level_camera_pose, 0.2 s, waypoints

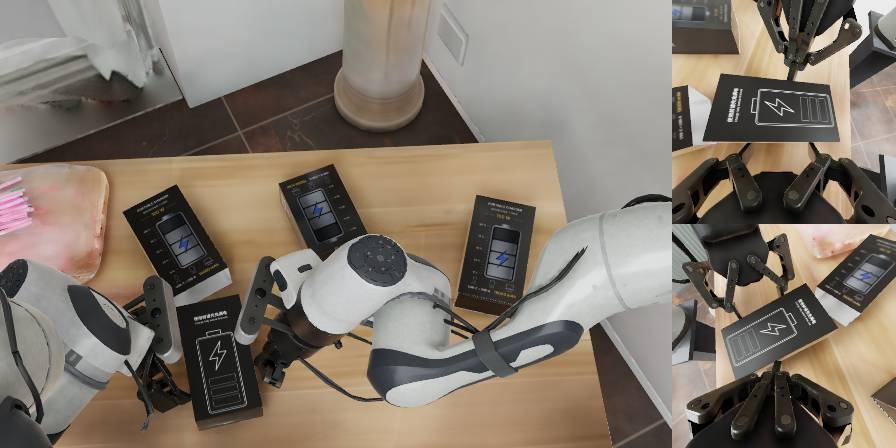R -108 1193 383, -45 89 -5, 21 15 97, 0. L -227 1210 370, 45 89 -5, 25 -17 -95, 87. Camera 1274, 0 89 46, 100 0 0
R473798346455589495521515597000 L443803343545589495525483405087

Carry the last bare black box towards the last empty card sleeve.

R472799349451587499527516595000 L452804345547588499531482407088
